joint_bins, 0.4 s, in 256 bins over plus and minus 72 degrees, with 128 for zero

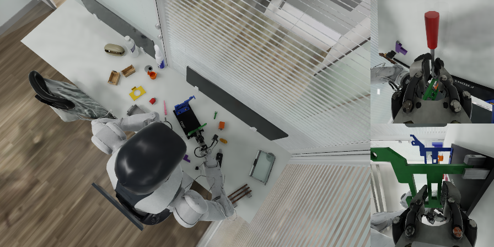R joints -64 -47 21 -82 39 -35 15, 363 -31 85, 49 87 0, 0 -1 -100, 28. L joints 91 -52 -57 -118 -142 2 65, 206 85 37, -3 -54 -84, 58 68 -45, 5. Camera 139 -96 1312, 17 13 -98, 63 -77 1

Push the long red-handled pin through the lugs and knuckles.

128 128 128 128 128 128 128 56 134 121 121 136 113 125 122 0
